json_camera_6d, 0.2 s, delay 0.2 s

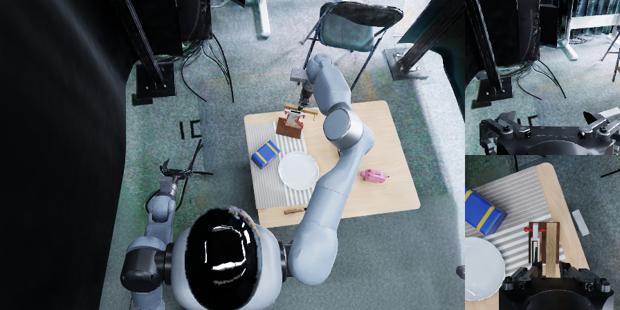R 308 -221 1302, -1 31 95, 24 -92 30, 25. L -244 24 1331, 9 -61 79, 99 12 -2, 103. Camera 1393, 1 -31 -95
{"right": {"position": [0.308, -0.221, 1.302], "rotation": [-0.971, -0.229, 0.061, 0.237, -0.923, 0.303], "gripper": 0.025}, "left": {"position": [-0.244, 0.024, 1.331], "rotation": [0.082, -0.784, -0.615, 0.992, 0.121, -0.021], "gripper": 0.103}}

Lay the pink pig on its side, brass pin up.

{"right": {"position": [0.306, -0.216, 1.319], "rotation": [-0.972, -0.229, 0.061, 0.237, -0.923, 0.304], "gripper": 0.000}, "left": {"position": [-0.244, 0.024, 1.331], "rotation": [0.082, -0.784, -0.615, 0.992, 0.121, -0.021], "gripper": 0.103}}
